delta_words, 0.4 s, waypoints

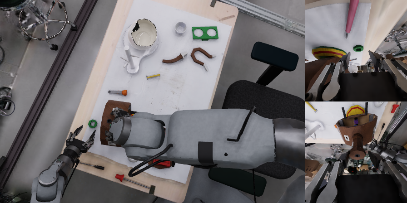R -139 753 30, -44 89 12, -27 0 -96, 59. L -277 1000 12, 24 70 67, -94 0 34, 56. Camera 1037, 1 99 13, 100 -1 0

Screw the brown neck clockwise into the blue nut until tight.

R right 2 up 1 away 4 ccw 24 open 1 L right 0 tipaway 0 open 1
